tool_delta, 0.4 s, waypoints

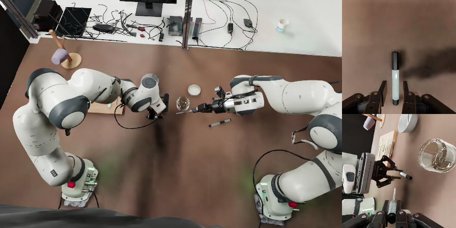R 140 1002 498, -89 45 6, 46 87 20, 14. L -102 1130 528, 0 100 0, -6 0 -100, 29. Camera 1168, 1 90 43, 100 -1 0

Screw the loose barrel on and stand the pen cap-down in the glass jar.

R500500500500500500486 L499500521500500500499
